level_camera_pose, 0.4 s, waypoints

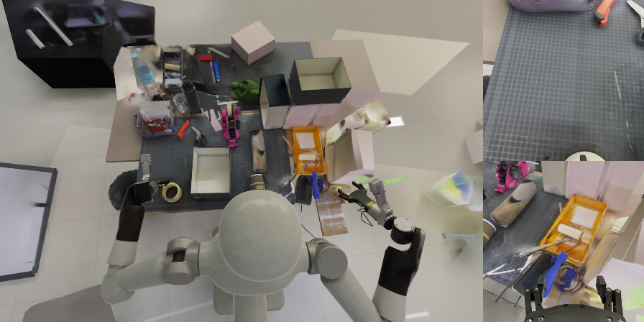R 476 936 246, -34 56 76, 90 -3 42, 69. L -412 1119 321, -6 90 43, 99 -1 17, 39. Camera 1199, 1 93 37, 100 -1 0
R619734311466556576590497542069 L397780330494590543599499517039

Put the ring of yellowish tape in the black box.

L396780318492591541598499521038
